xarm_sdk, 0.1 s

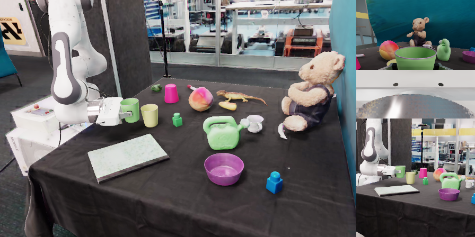R 395 -173 104, 86 51 -2, 52 -86 2, 69. Camera 1005 -912 538, -42 78 -46, 90 44 -7
arm.set_servo_cartesian([394.9, -172.7, 104.1, 132.2, -88.4, 78.8])
arm.set_gripper_position(731)

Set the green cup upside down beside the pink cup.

arm.set_servo_cartesian([393.5, -172.4, 127.0, 189.4, -88.3, 21.1])
arm.set_gripper_position(711)
